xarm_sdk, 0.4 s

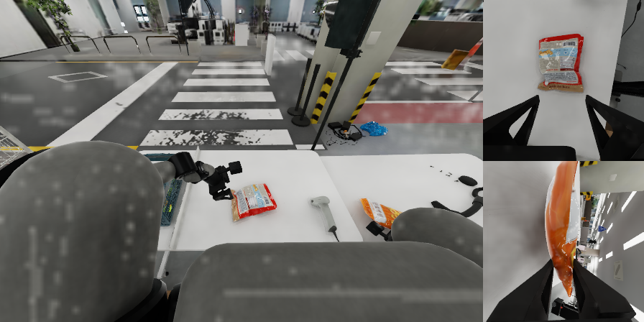R 316 -602 13, 72 -60 -35, 26 -23 94, 29. L 425 107 156, 11 -49 -86, -98 -21 -1, 79. Base. Camera 65 60 674, 71 -1 -71, -1 -100 0
right.set_servo_cartesian([315.7, -602.1, 13.4, 110.4, -0.5, 50.2])
right.set_gripper_position(274)
left.set_servo_cartesian([424.9, 107.2, 155.6, -179.5, -30.2, -77.8])
left.set_gripper_position(742)
base.move(0.0, 0.0, 0.0)

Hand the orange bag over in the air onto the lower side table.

right.set_servo_cartesian([316.0, -603.6, 2.3, 110.0, -0.4, 50.0])
right.set_gripper_position(245)
left.set_servo_cartesian([425.0, 107.3, 155.6, -179.5, -30.2, -77.8])
left.set_gripper_position(756)
